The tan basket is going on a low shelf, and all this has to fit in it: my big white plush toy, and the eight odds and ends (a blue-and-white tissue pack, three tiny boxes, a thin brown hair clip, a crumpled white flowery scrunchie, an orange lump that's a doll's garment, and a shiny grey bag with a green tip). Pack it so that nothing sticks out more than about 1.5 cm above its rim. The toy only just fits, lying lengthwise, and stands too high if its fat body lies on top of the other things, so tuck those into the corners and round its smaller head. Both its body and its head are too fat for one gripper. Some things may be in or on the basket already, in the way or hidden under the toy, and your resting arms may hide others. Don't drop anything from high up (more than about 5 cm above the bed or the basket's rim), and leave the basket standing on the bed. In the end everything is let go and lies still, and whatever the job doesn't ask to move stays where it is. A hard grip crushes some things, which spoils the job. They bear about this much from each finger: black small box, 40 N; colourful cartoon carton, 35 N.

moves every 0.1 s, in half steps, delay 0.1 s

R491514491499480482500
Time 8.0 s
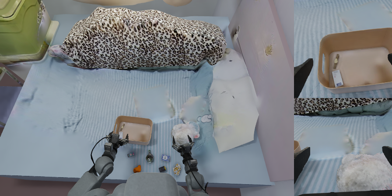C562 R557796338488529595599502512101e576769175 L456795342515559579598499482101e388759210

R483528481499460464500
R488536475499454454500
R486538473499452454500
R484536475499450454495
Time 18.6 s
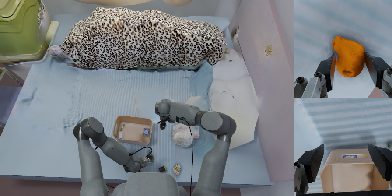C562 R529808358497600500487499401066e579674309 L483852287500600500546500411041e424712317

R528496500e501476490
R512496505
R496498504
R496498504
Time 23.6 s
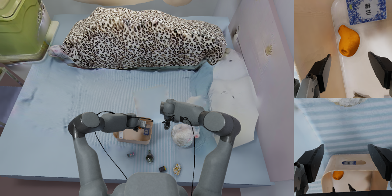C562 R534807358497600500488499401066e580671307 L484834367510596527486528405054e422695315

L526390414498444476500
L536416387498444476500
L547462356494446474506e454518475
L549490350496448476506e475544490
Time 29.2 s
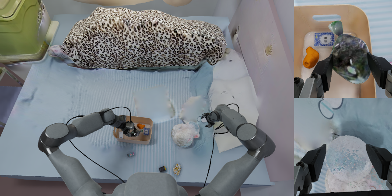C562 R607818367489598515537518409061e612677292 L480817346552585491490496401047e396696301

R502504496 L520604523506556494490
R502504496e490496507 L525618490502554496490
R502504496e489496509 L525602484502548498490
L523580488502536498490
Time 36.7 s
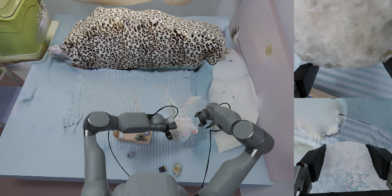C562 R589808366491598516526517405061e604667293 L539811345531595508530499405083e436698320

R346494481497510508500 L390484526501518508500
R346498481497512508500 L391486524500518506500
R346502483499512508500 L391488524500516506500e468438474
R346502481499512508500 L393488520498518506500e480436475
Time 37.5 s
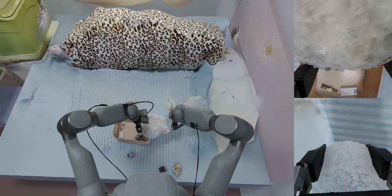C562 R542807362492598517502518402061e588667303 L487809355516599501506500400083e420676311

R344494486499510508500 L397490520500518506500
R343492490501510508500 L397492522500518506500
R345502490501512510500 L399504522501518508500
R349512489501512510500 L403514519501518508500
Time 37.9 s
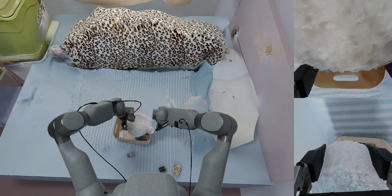C562 R517808360492598518490517402061e576673309 L462809360507600500493500400083e415673307

R385550491501508508500e426554532 L441556510500514504500
R417584494501506508500e438570529 L474592506500510502500
R451600492498502506500 L508608493498508498500e504582530
R465596495500498506500 L519602491498506496500e502584526
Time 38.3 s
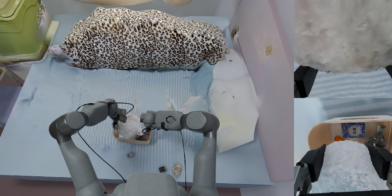C562 R502821359493598519483517403061e564684315 L446821363501600501486501401083e414679309

R472576502502498506500 L530582494497502492500
R472564500500498506500 L529570492498502494500
R472544502500498506500 L530548496500502494500
R474532500500498506500e502542504 L530536496500502494500
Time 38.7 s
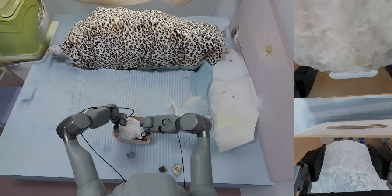C562 R501836359492598519483518403061e561695317 L446837363501600500485500401083e415692312

R486518497500498506500e516528501 L518522497500504494500
R499512492498500506500 L510516499500504494500
R511508489 L502510498498504494500
R517510487 L492510497
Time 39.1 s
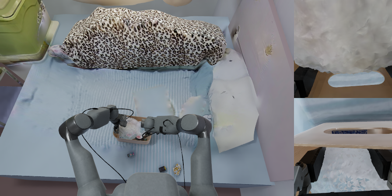C562 R501840359490597520483518403062e563700318 L445841363502600500485501401083e415695313

R513508487 L492506499
R507506491 L492504499
R508506493 L494504498
R508506493 L494504498
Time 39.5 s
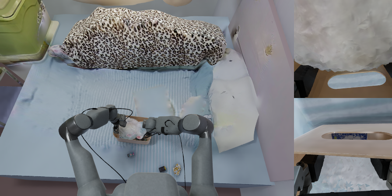C562 R502840359488597520483518403060e565699317 L445842363504600500483500401083e415695313

R508506493 L494504498
R508504493 L494502498
R508504493 L494502498
R508504493 L494504498
R509484491 L496480500
R509464489 L498458500
R511432491 L500424498502492498500
R507412491 L503406490502486494500
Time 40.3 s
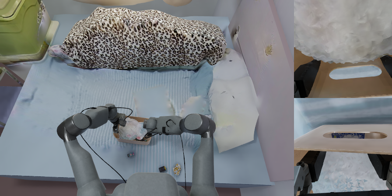C562 R504836357489598519483517403060e567695317 L445836363504600499485500401083e412692311

R508392479500494500500 L519402454501480492500
R511382465496486500500 L533404425501478492500e425438431
R527428430494480500500 L550432390499478490489e420460428
R537480401494478502500 L559456377501478488489
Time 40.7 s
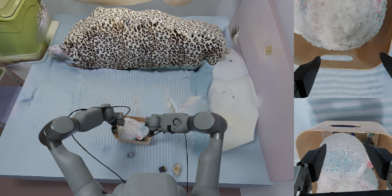C562 R506817351488598516489515402060e574681313 L447819353507600502501502400082e401680301

R542528370488476503500e531474482 L562476361499480488484
R543538374490474503500e521486488 L560478359499478490490
R545542382492474501500 L560502365499478490487e463508463
R545544378490476501500 L563522373499480490491e479522484
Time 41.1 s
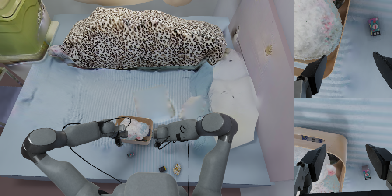C562 R515821329484598509506510401060e581676309 L457814329514599505519502402065e388680289

R541544379490478503500 L545558402497482492488
R541544379488478503500 L537584431497484492492
R538540391490480501500 L526588466498486494491e528550548
R533536403492482501500 L519580483496488496495e538538551
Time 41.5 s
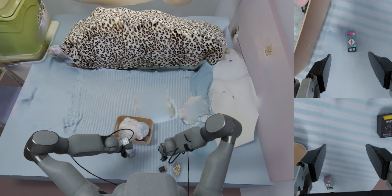C562 R524829306482598500523504403060e585679309 L466826314519598508533501406053e387688291

R526530418492486503500e522532500 L506562500500494500494
R525526428492488503500e522532500 L502550498
R518520447496490500495 L504526500e526504524
R513516457496492500495 L502510502e526488520
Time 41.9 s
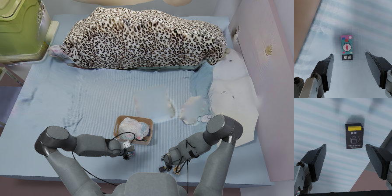C562 R530835291481598494533500405060e588684309 L468837312519598508537500407047e392694298

R504508476
R499502492
R496500500
R496500502 L500498504
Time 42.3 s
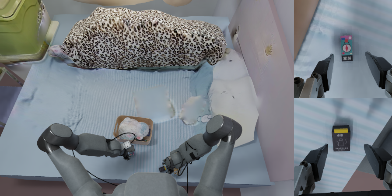C562 R531837287482598492535499406056e588685310 L468838312519598508536500407046e395693300

R496500502
R496500502
R496500502
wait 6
R494520502500502500500
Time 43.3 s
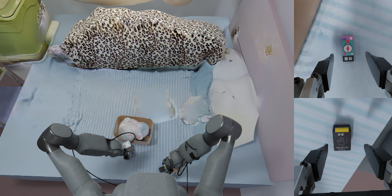C562 R531837287481598492535499406056e588686310 L468838313519598508536500407046e395693300

R486542505502504502500
R488552503
R494550500
R496538500
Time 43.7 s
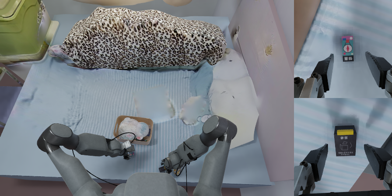C562 R529844287480598493534500406056e586693312 L468838313519598508536500407046e395693300

R496528500e508536501
R498514500500500500462e516524497
R506508502500502498462
R506502504500502498472
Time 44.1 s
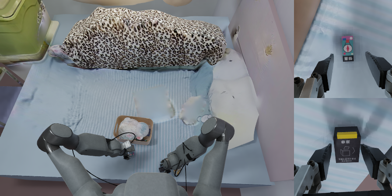C562 R527849287479598493534500406036e587699312 L468838313519598508536500407046e395693300

R508502501500500498490
R508502501500500498492
R508502501500500498492
R508502501500502498492
R506502502
R506502502
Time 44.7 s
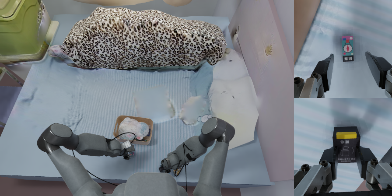C562 R527849287479598493533500406026e587699312 L468838313519598508536500407046e395693300

R506502502
R504502502
R504502502
R508480503 L504522502
R510458503 L508544503
R499428518502510502490 L508554501
R494414529504518504490 L506552502
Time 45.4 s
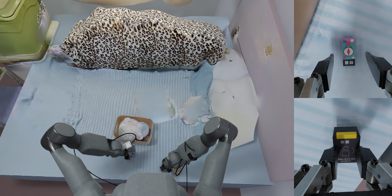C562 R529844289481598493531500405026e590694310 L469843313519598508536500407046e397697302

R475416568507526508490 L504540504
R461426595507532510490 L504530502
R453434622511534509490 L504514502500500500463
R452438630511534507490 L502506500500500500463
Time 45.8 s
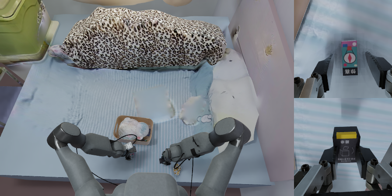C562 R526830302477597501511503401026e596684305 L470850314519598508537500407042e400702305

R452440630511536507490e488474499 L500502502500500500473
R452440630511536509490e480474501 L500502500500500500489
R452442630511534507490 L500500500500500500489
R454442632511534507490 L500500500500500500489
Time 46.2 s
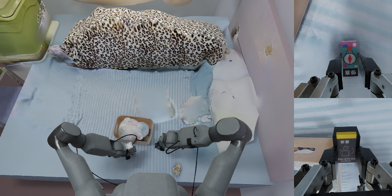C562 R518819326475596512484508402026e595680305 L470850314519598508537500407021e401702305

R450440632511534507490 Le508496505
R452442630511534507490e453480516 Le508494505
R449468624511532507490e440494525
R451490624513530507490
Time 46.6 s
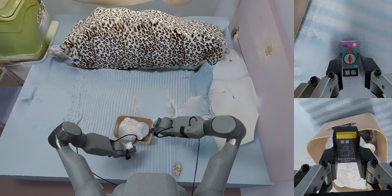C562 R511810348476595521462511408026e590678307 L470850314519598508537500407021e401702306

R459530593509528507490
R463554565507524508490
R471564536504516506490
R476556524502510506490
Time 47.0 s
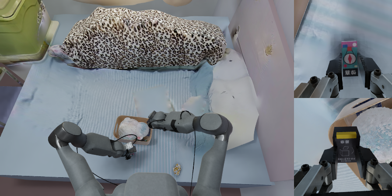C562 R504817368479592532443515419026e580687313 L470850314519598508537500407021e401702306

R481540515502506504490
R483528511
R484512507502500502514
R490502507502498502514e506514500
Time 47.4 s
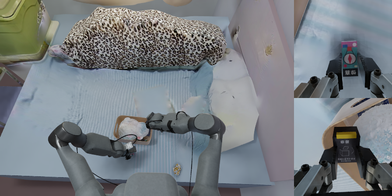C562 R502825370479592533440515422027e576694315 L470850314519598508537500407021e402702306

R492496505502498504511e510510499
R494496500
R492496499
R490496499
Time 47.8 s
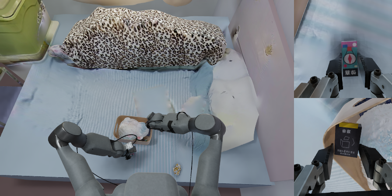C562 R502825371479592534440515421039e577696315 L470850314519598508537500407021e402702306

R490496499
R492496501
R494496500
R496498500
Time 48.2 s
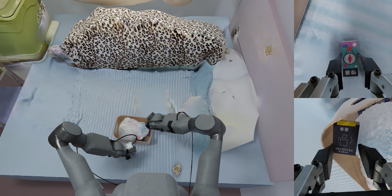C562 R501825370478592534440515421039e577696315 L470850314519598508537500407021e402702306

hold
hold
hold
hold
R504478494 L496478498
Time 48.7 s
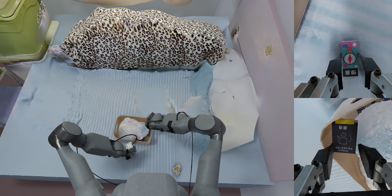C562 R501825370478591534440515421039e578695315 L470850314519598508537500407021e401701306

R509458487 L494456498
R526440470494512496500 L490426499502528504490
R540438449486524495500 L488408497502554506490
R554470418480532497505 L479396514505564508490
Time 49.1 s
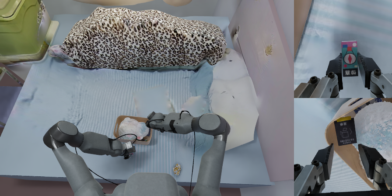C562 R504816366480592533435513425039e581690313 L468840313519598505524501403021e401692304

R571506396478538496505 L472396524505566508490
R577536380474540496509 L463408547505566508490
R574540384474540498507 L457420565507566510490
R580544386474542496509 L448440588509566509490
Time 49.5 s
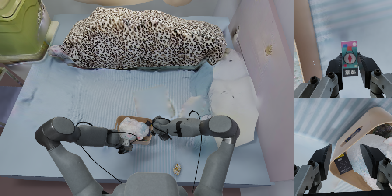C562 R517817347490597522417504445046e590688309 L463822317515599498475502403021e406671301

R580546384474542496506 L447456596507566510490e526468498
R577546382474540496509 L444472604507564512490e523490508
R579546382474542496507 L450476608507562510490
R578544384474542498509 L455500598505562508490
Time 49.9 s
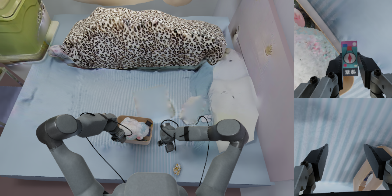C562 R532825325496600506404498473056e600691304 L453813334508600496431503427021e412664301

R578544384474542498506e571540457 L457522589505560508490
R570540394478538496508e565542455 L474548554504542506490
R561536401478534498506 L488558527502528504490
R550530416482528499506 L498552502498514502490
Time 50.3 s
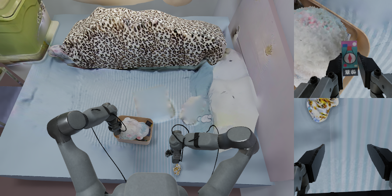C562 R546832304498600491400498501066e612697297 L446819349502600497410501457021e417669306

R547528428484526497500 L500538502e497534512
R534520441486520499500 L500520504502500500514e490520505
R529516456490516499500 L500508502502500500514
R516510475494508500500 L500500502500500500511
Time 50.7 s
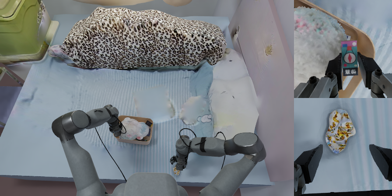C562 R554837292497598482402500518070e619700291 L446825349502600497408500461026e418674309

R505506486
R502502494
R502502494
R502502494
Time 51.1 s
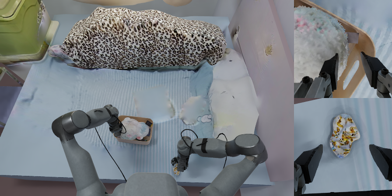C562 R555837291496598481402500520070e620701290 L446825349502600497408500461033e418674309

R502502494
R504502494
R502502496
hold
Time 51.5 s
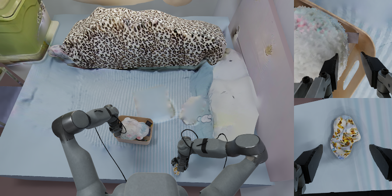C562 R555837290496598480402500520070e620701290 L446825349502600497408500461033e418675309

hold
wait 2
R500522500500516500500 L496480500
R500544500502534500500 L494460500
R504552500502534498500 L470440504502500500511
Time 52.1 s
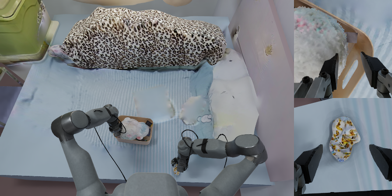C562 R555840290494598480404500527070e620703289 L446823349502600497408500461033e417673308

R502550498500526498500 L446436504500500500511
R498538500502514500500 L430442503500500500518
R500528502 L432452505502500500513e451478458
R500514504502502498460 L444464502502500500514e455488463
